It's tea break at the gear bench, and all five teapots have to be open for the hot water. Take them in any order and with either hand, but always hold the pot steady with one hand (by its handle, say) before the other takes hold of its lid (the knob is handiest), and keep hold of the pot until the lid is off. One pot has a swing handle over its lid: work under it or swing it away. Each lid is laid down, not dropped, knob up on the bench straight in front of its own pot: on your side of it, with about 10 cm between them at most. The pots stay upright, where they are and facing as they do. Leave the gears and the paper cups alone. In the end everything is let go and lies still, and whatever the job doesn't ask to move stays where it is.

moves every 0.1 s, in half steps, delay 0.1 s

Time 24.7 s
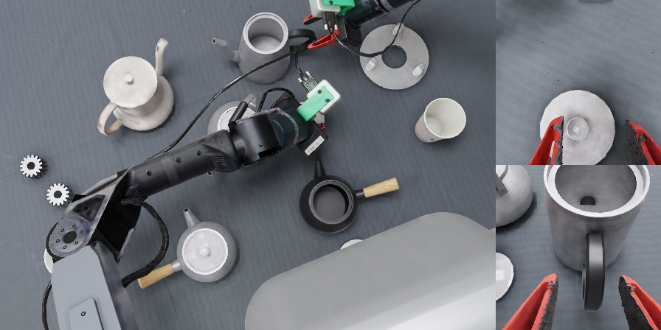C579 R528707352429570491487500599040 L532716316549579537562498422040

R515452499502494501500 L461360472502512505500
R499448487500486500500 L446362467500512504500
R486444475502480501500 L438362466500514504500
R466442459502470501500 L420372463500516504500
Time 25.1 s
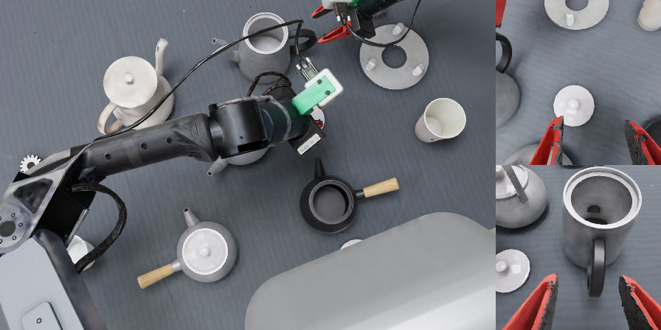C579 R530698350430570486481500598040 L526690309551580531555498416040

R454444448501462503500 L408378465503516503500
R435450434501452503500 L394408474503512503500
R425458428501446503500 L387432482501510503500
R420466424500444500500 L386474497499508502500
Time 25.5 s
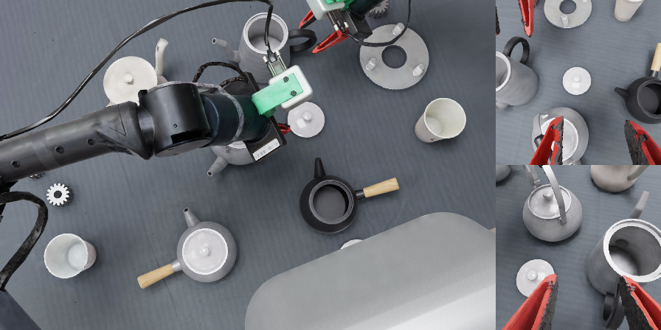C579 R523689339436570468455500589040 L510669302553581525542500409040

R417470421500444500500 L389502509499506502500
R420476424499448502500 L391548527497506501500
R423480428499454502500 L395582535497508501500
R433486436499464502500 L413612544495508502500
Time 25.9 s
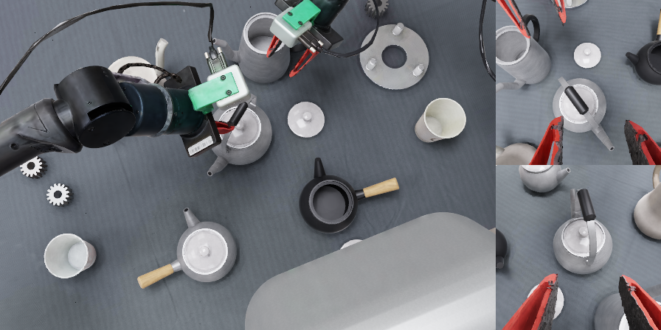C579 R511684326451570448427500568040 L491672305554582520533502406040

R439486440499470502500 L428620547495508502500
R451490454500478500500 L453608544496506500500
R459490461500484500500 L474592535496504500500
R470492471502490501500 L489560524
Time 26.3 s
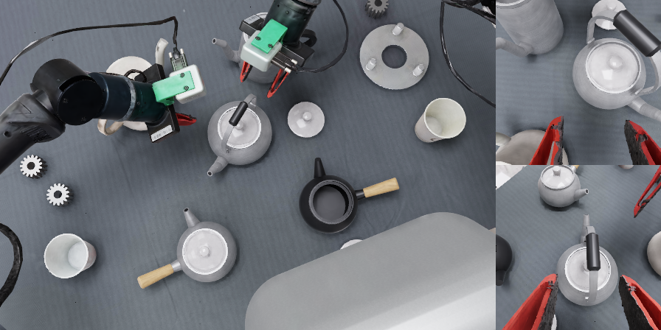C579 R502682317461570440416500555040 L477693314554583516528501404040

R479494481501492503500 L494538515498502499500
R487496489 L500516506
R491498495 L499506502
R495500496
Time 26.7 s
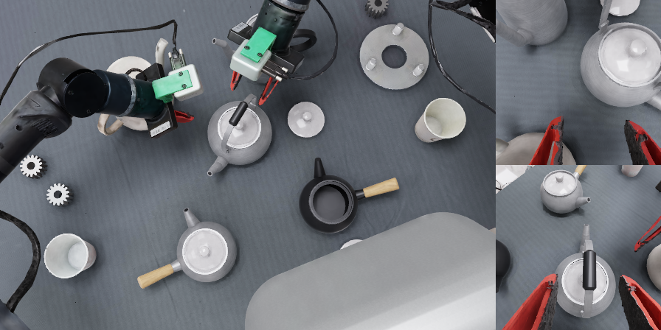C579 R500681314463570439414499551040 L475700316554583515527500404040

R494500498
R495500496
R495500496
R497500497
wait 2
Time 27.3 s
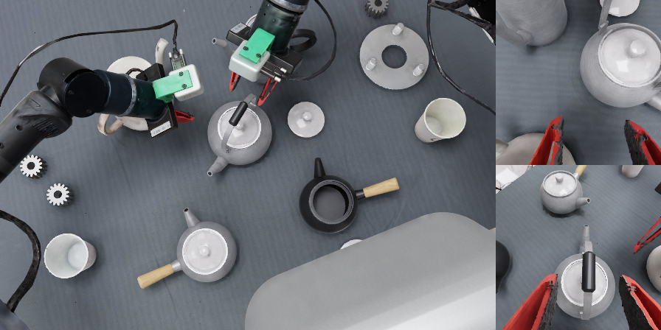C579 R499681314463570439414499551040 L476700316554583515527500404040

hold
R497510497
R494520493
R488542487500502500500
R483562483
R486564480499502497500
R489556479
